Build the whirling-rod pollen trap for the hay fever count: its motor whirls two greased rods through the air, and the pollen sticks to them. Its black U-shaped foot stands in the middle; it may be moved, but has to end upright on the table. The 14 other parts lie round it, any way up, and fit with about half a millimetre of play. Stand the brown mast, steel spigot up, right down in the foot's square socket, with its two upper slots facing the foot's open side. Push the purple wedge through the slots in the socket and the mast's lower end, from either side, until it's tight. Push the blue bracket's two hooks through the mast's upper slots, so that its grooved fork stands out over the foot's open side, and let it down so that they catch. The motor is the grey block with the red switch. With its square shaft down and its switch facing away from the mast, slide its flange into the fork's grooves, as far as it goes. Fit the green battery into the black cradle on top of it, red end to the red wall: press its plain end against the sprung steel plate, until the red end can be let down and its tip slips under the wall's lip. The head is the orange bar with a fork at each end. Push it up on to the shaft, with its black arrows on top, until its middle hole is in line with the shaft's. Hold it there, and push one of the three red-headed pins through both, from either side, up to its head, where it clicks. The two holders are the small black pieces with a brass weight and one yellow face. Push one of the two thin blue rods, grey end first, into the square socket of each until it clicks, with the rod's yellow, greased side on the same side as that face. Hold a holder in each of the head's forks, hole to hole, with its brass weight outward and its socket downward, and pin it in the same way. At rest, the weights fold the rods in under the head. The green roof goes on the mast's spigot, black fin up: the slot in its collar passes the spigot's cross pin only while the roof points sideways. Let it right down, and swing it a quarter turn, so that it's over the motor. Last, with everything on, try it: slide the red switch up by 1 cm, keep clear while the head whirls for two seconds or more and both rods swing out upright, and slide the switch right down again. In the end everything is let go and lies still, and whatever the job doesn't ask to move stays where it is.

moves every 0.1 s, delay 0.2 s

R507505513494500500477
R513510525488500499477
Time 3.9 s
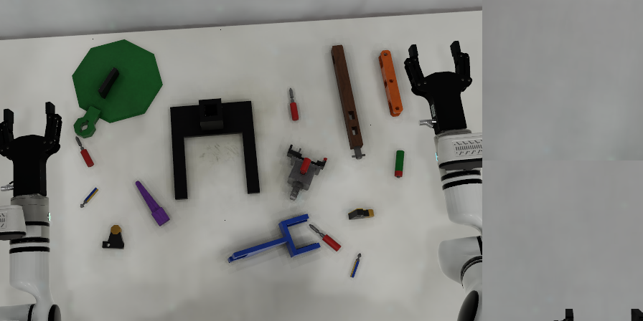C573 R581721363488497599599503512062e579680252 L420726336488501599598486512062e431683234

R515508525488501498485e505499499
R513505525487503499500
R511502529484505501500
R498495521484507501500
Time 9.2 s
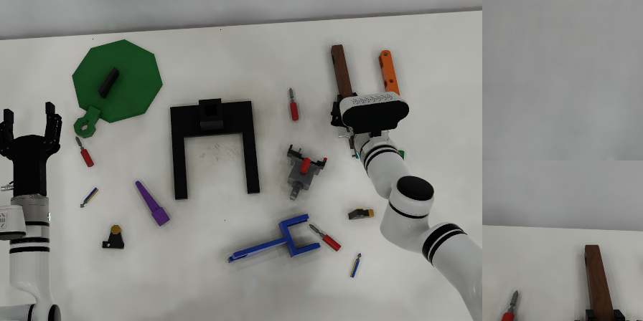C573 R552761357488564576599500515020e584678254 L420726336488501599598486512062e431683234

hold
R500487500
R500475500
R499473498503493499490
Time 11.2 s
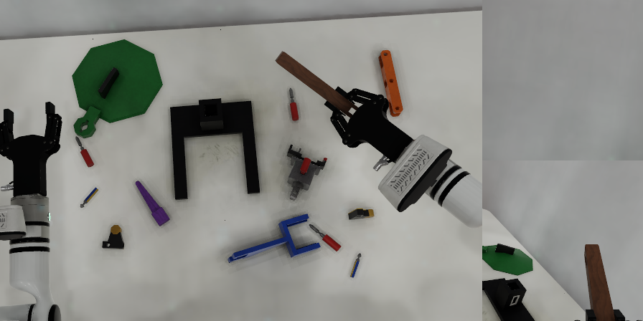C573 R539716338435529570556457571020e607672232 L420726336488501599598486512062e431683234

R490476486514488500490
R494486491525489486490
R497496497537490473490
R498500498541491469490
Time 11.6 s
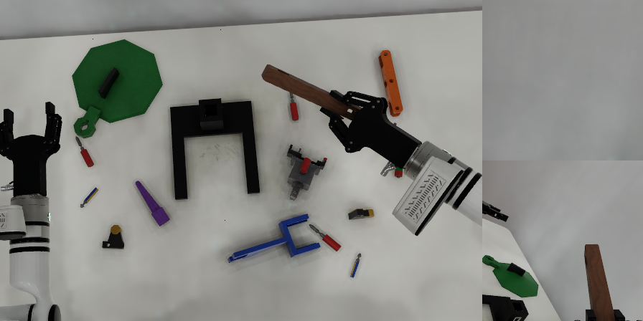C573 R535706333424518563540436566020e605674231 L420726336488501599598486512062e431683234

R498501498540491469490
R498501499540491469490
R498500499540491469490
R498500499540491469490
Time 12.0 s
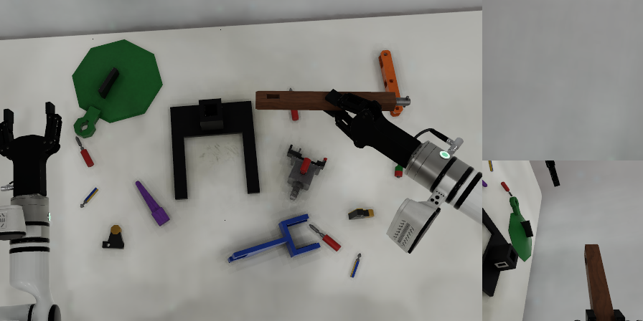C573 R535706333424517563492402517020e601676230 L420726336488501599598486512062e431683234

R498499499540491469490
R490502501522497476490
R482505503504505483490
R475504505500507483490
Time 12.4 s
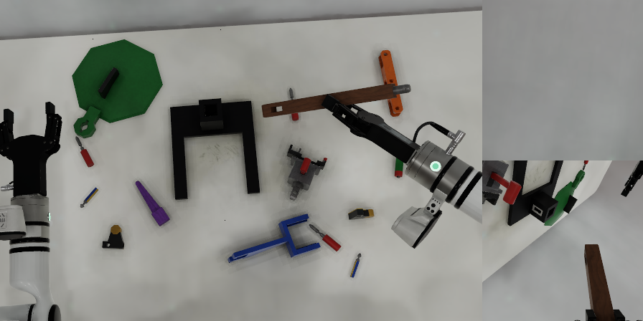C573 R535707333425518563450422463020e599678230 L420726336488501599598486512062e431683234

R479506508500506483490
R487498508504503488490e501499510
R485497508505501488490e474516502
R485503503500502492490
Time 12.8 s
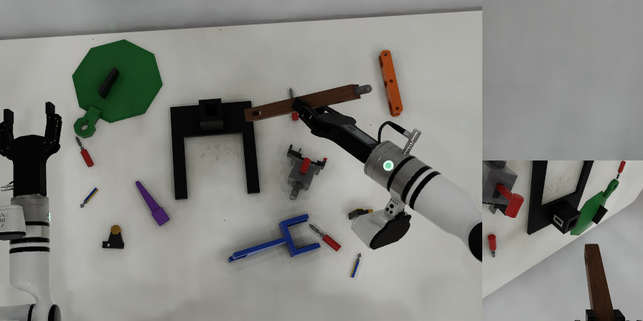C573 R526711335436535568432433470020e602676230 L420726336488501599598486512062e431683234

R476505503499502489490
R474506508498505485490
R463505506498504484490
R462504507498504484490e448507526
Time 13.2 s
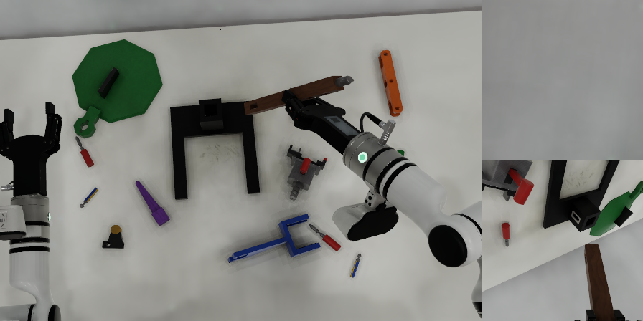C573 R521713338446546571420446474020e590682232 L420726336488501599598486512062e431683234

R463504507497504484490e457498534
R465505508497502482490
R466505507497502483490
R475500504499500490490e486484538
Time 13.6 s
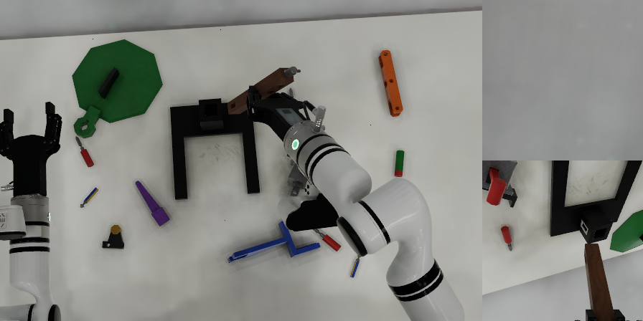C573 R509717341465561571408466483020e570684243 L420726336488501599598486512062e431683234

R480499505499500490490e484483532
R487504507498502488490
R480501505498500490490
R484500502498500494490
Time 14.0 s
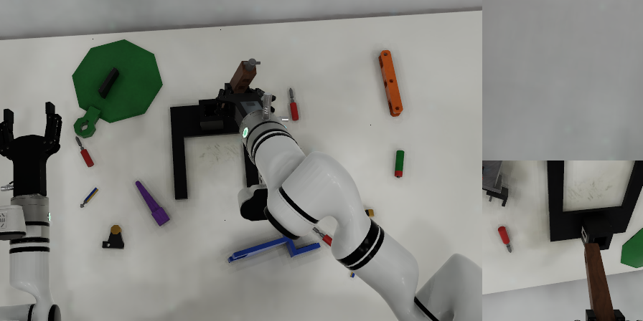C573 R501720343478569569403482487020e561678257 L420726336488501599598486512062e431683234

R488501502499501494490e488481521
R490502502499501494490e488480521
R492499505499500494490
R494499504499500495490
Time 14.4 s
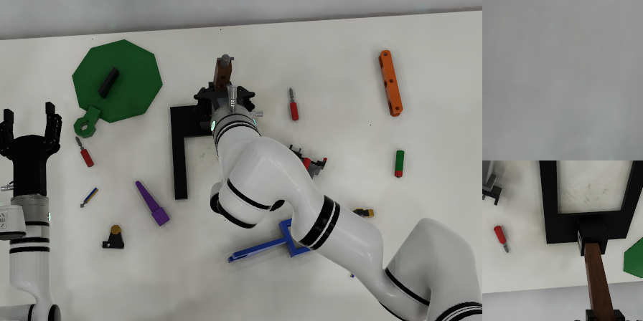C573 R495721344485573567401489489020e553672265 L420726336488501599598486512062e431683234

R492500502499500496490
R492502500498500496490e487480514
R492501501498501495490e487476515
R496497505500500497490
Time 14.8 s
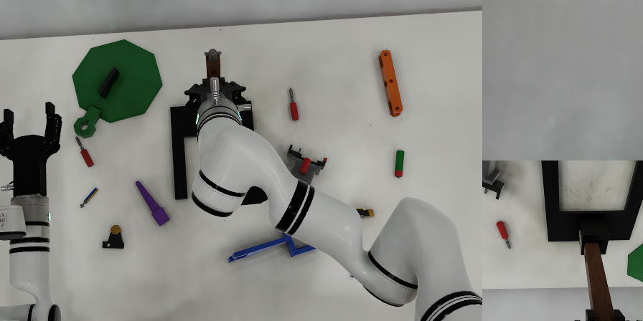C573 R492722345491575565401497490020e547666270 L420726336488501599598486512062e431683234

R497497503
hold
hold
hold
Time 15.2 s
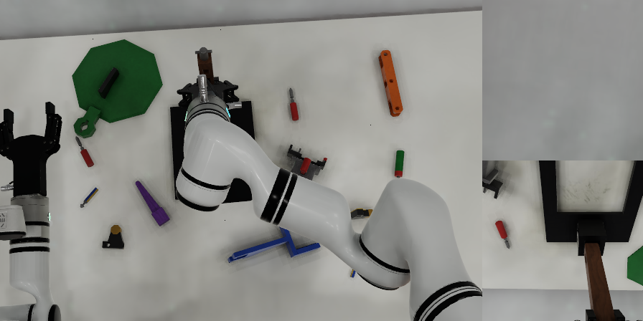C573 R490722346494576564401500490020e545661273 L420726336488501599598486512062e431683234

R500500500501500500490
R499501500502500501490
R499503500
R499505499e503492507
R499505500e503490509
R501503503
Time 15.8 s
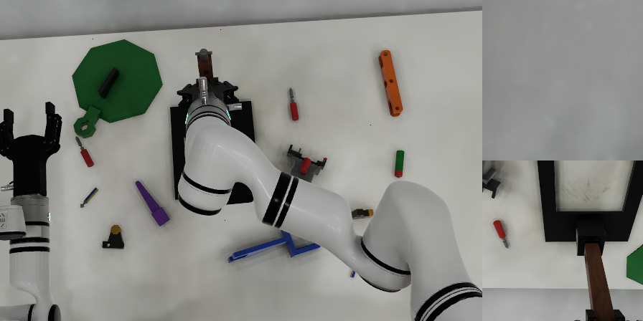C573 R490722345493575565401500490020e545661273 L420726336488501599598486512062e431683234

R501504502
R500504501
R500503500e500494504
Re501494505
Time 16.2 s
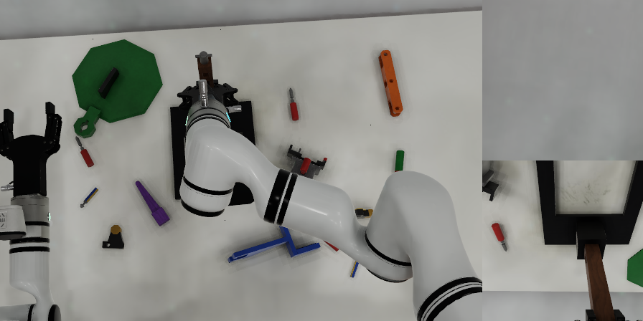C573 R490724346493575565401500490020e546659275 L420726336488501599598486512062e431683234

hold
hold
hold
R500505500
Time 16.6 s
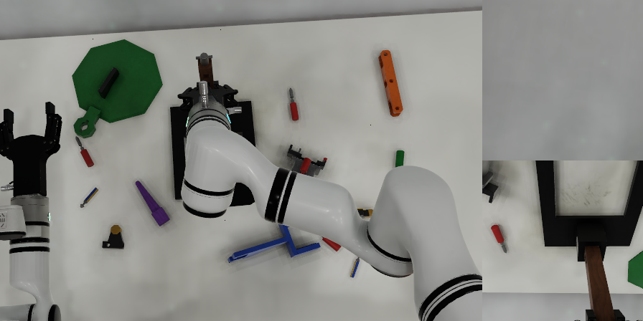C573 R490725345493575565401500490020e546658275 L420726336488501599598486512062e431683234

R500511500
R500514500
R500513500e498496502
R500509500e498493504
R500506501
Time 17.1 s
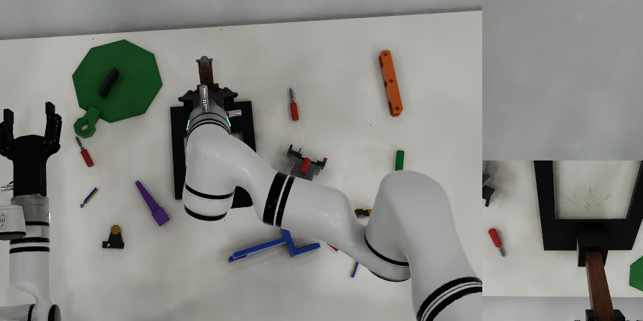C573 R490729346493575566401500490020e546659275 L420726336488501599598486512062e431683234

R500507501
R500507500
R500505500
R500506500e497494503
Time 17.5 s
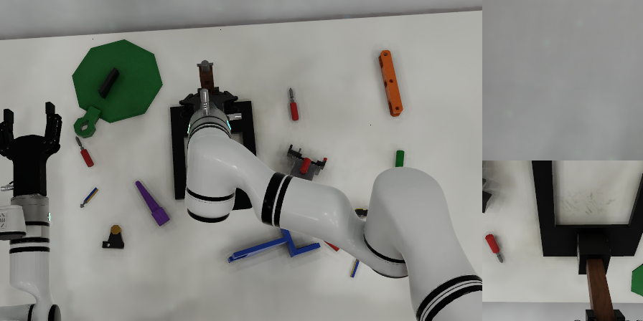C573 R490731346493575566401500490020e545657275 L420726336488501599598486512062e431683234

R500508500e497493504
R500504500
R500502500
R501502499
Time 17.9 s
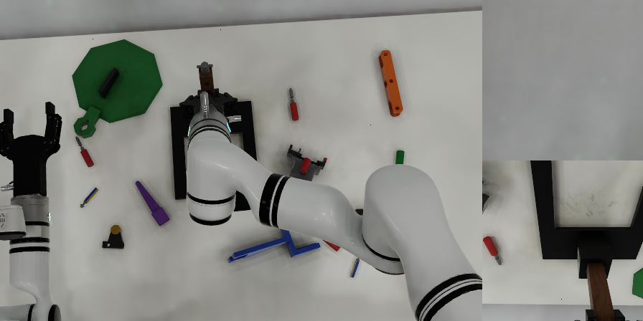C573 R490734346493575566401500490020e545656276 L420726336488501599598486512062e431683234

R501502499
R501503499
R501503499
R501502499
R501502499
R500502499
R500502499
R501502499
R501502499
R501502499
R501502499
R498501496500495500490
R495500493500489500490
R493500492500486500490
R493500492500486501490
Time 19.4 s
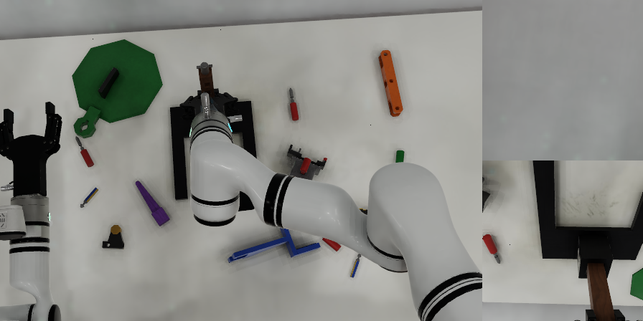C573 R490734345490574566401500485020e547656277 L420726336488501599598486512062e431683234

R494500493500487501490
R494501493499488500490e515492509
R494501493499489500490e512490508
R493500491499489500490
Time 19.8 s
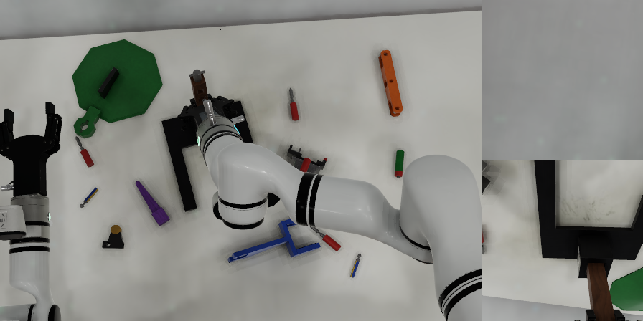C573 R487733343478574563406500466020e555656279 L420726336488501599598486512062e431683234

R492501490500488501490
R493501491500488501490
R494501491499488500490
R494501490499489500490
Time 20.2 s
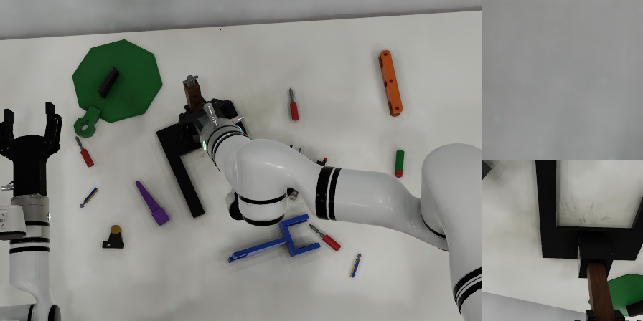C573 R484733340468574559412500452020e560654281 L420726336488501599598486512062e431683234

R494501490499489501490
R493501489499488501490
R494501489499488500490
R495501489499490500490
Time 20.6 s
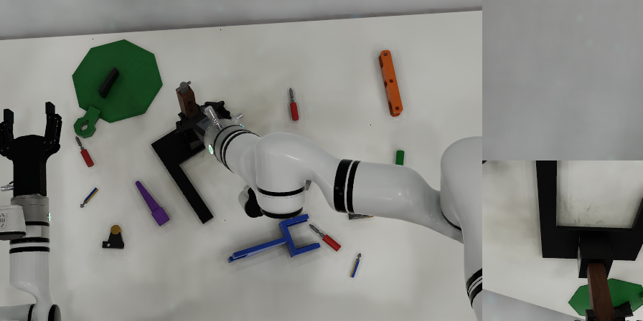C573 R482733337460574554420500440020e564652283 L420726336488501599598486512062e431683234

R497501492499493500490
R497501492500493500490
R496501491500492500490
R496501491499492500490
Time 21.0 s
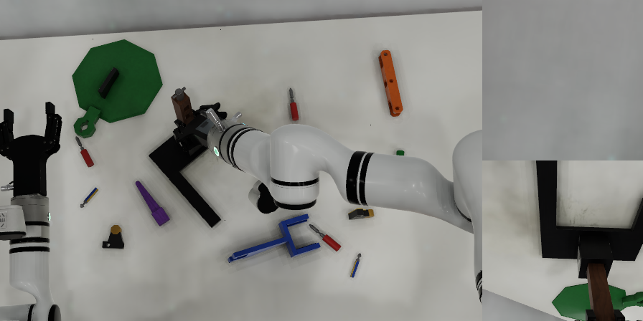C573 R480734334453575547430500429020e567649284 L420726336488501599598486512062e431683234

R498501496499498500490
R500502500499503500490
R500502500
R500502499e501506497
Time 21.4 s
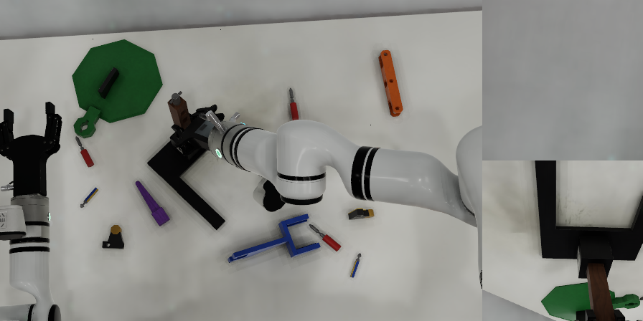C573 R479734333450575544434500424020e568648285 L420726336488501599598486512062e431683234

R500502499e501505498
R501502499
R501502499
R501502499
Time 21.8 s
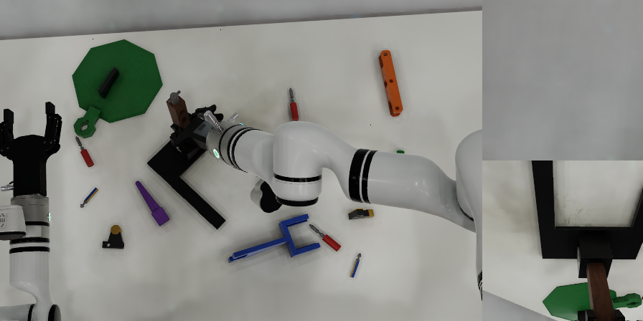C573 R479734333450575544434500425020e567649284 L420726336488501599598486512062e431683234

R501502499
R501502499
R501502499
R501502499
R501502499
R501502499
R501502499
R501502499500500500514
R501502499500500500513
R501502499500500500511
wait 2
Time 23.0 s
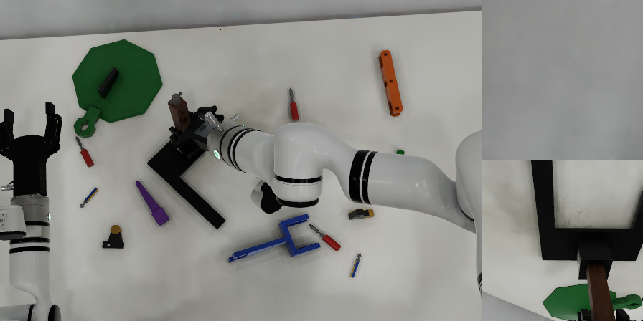C573 R479734333450575544433500425030e568649284 L420726336488501599598486512062e431683234

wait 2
R504493496
R507486493
R512483494
R513483495
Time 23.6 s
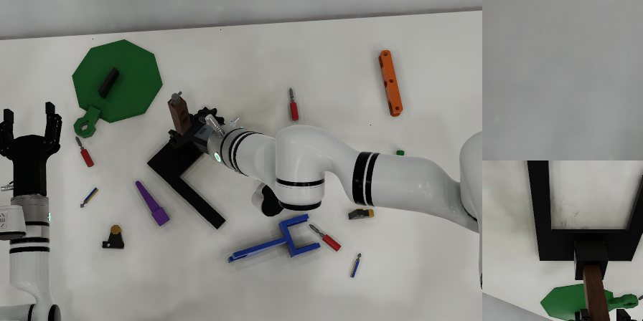C573 R480733331450575544434499425031e569649284 L420726336488501599598486512062e431683234

R505495486498501498495
R497506478496502497495
R487514472494501497500
R482517472493500498500
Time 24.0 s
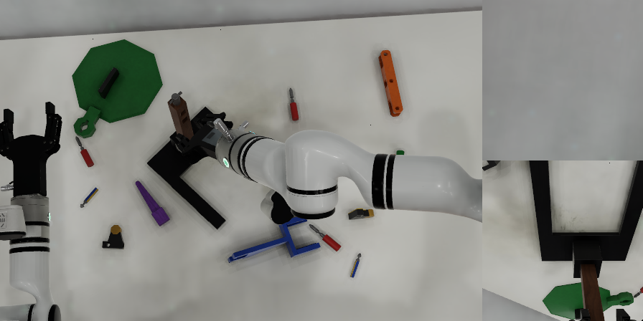C573 R483729326452576543433499426029e572647285 L420726336488501599598486512062e431683234

R483516477494501498500
R483518479494501497500
R482519480494501497500
R483518482495501498500e476510492
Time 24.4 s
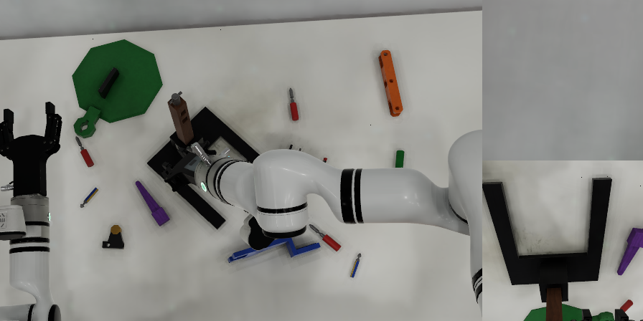C573 R476735316455581537431494428027e564650284 L420726336488501599598486512062e431683234

R489512488497501498500
R491510492497501498500
R491509494
R491508494498500500500
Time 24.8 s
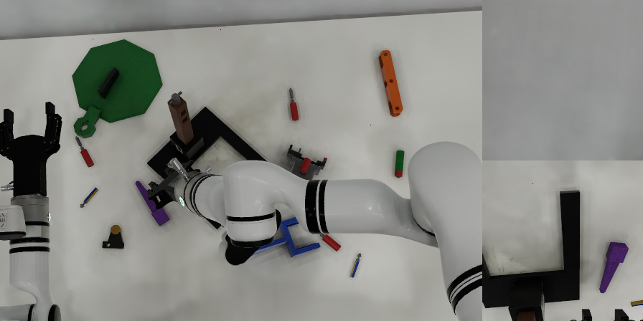C573 R471742310458585532430492429027e556653281 L420726336488501599598486512062e431683234

R492506494
R494505496499500499500
R494505496
R494504497499501500500
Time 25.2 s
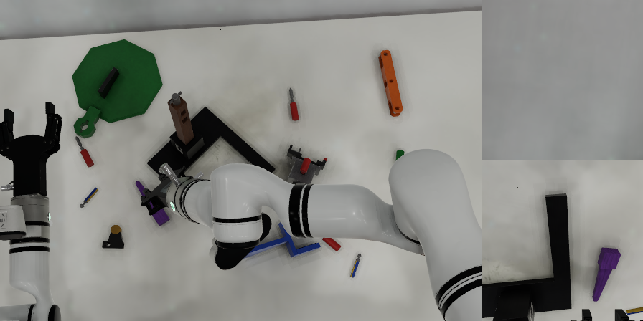C573 R468745308459586530430491429027e552654280 L420726336488501599598486512062e431683234

R495504497e490496499
R495504498499500500500e490494500
R496501500
R498499501
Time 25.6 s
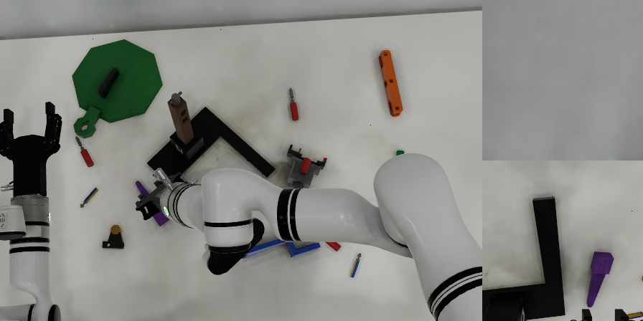C573 R466747307459587529429490430027e549654279 L420726336488501599598486512062e431683234

hold
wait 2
R501511498
R501521496
R501522495
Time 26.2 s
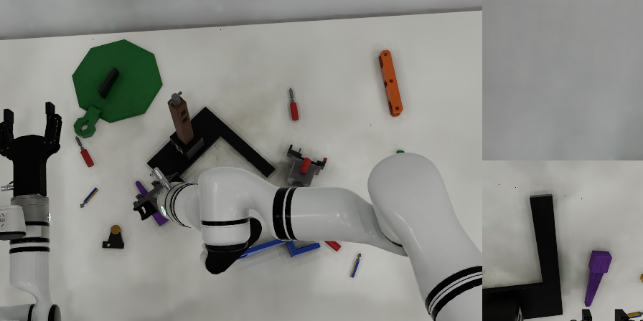C573 R465748307459586529429490430027e548653279 L420726336488501599598486512062e431683234

R499515497
R498511500
R498510501
R498509500
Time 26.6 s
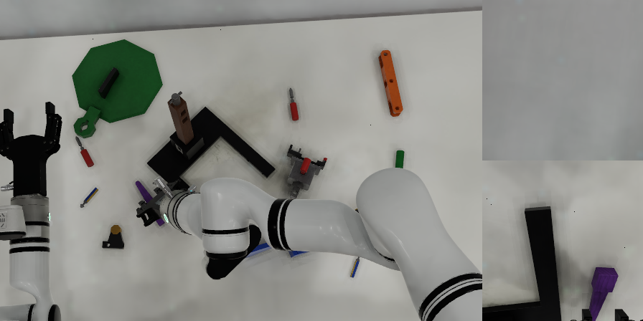C573 R465755306459587529429490430027e546657276 L420726336488501599598486512062e431683234

R499506500
R498505501
R498506502
R497506502
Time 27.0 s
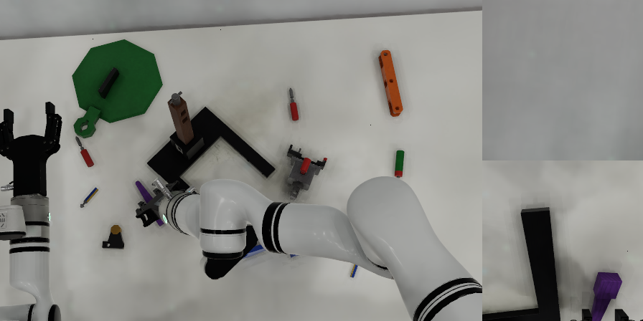C573 R465758306459587529429490430027e544659274 L420726336488501599598486512062e431683234

R496506501
R496505501
R497503500500500500490
R499501500500500500490
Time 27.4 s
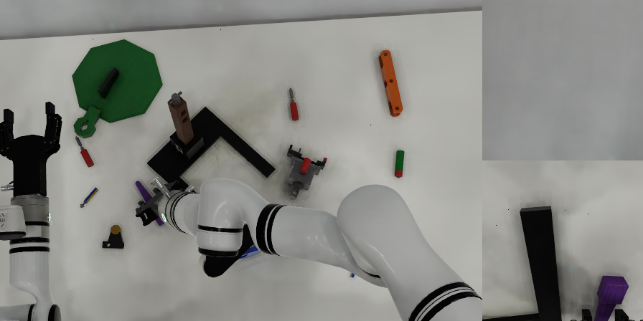C573 R464760307459587529429490430027e542660272 L420726336488501599598486512062e431683234

R499500500500500500476
R499500501500500500481
R500500501500500500486
R500500501500500500486
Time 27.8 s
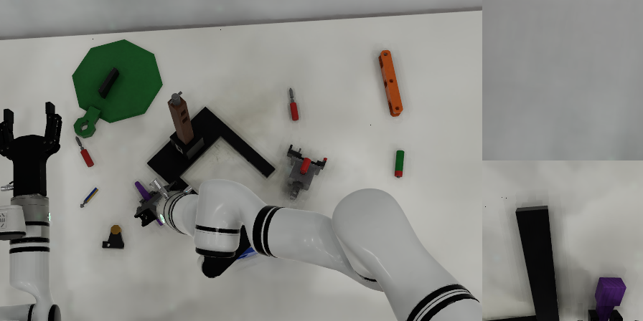C573 R463761307459587529430490430015e541660271 L420726336488501599598486512062e431683234

R500500500500500500486
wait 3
R500487500 L507499492497504494465
R500474500 L515498484494509489465
R504476504499506502490 L512497474493509487476
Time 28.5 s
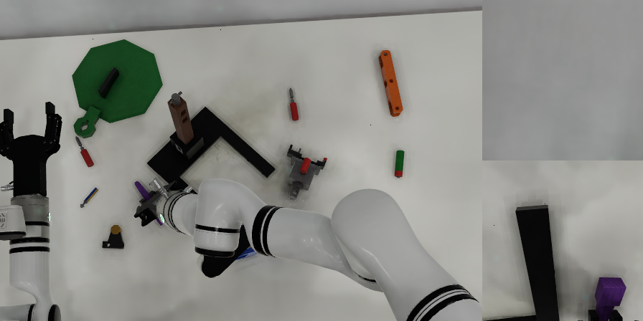C573 R463760306459587528429490430015e541660272 L422726336489502599598484511057e429682233

R507485505497513505490 L511497471492508489494
R507494502497509504490 L510499480494505493500
R508493501497509504490 L509499481495505493500e482490477
R511488501495514506490 L519499476493507489500e482488474
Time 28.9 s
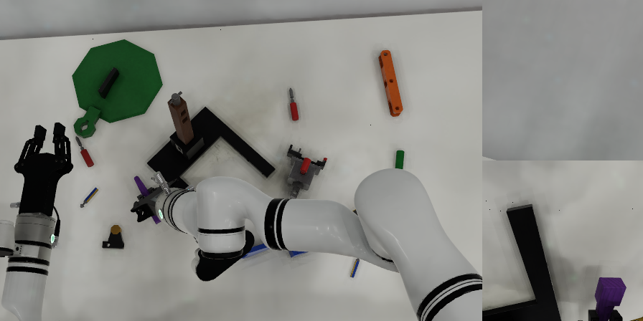C573 R464752306458586530423484438015e546657276 L430725327503512599595468501027e411676223

R509491501497510504490e512496507 L514501479494506493500
R510492502497510504490e512496506 L512501481493505493500
R509487502496512506490 L520500477491506490500
R508490501497509504490 L515500482493505492500
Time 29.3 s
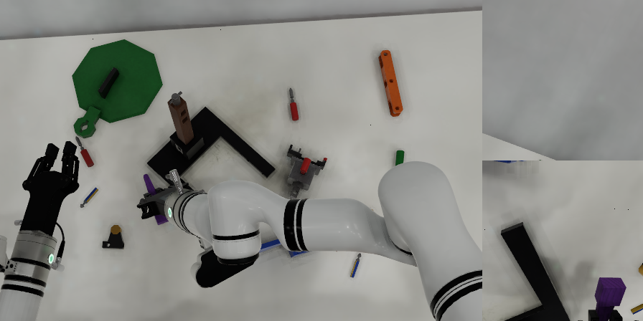C573 R467749306457585532416475453015e552657278 L436724319513519597590456496027e404672216

R510492502496510504490 L513501482493505492500e492490484
R510488501495513507490 L522500478491506490500e491488482
R509492501497510505490 L518502481493505493500
R510492501496510504490 L516502483492504492500
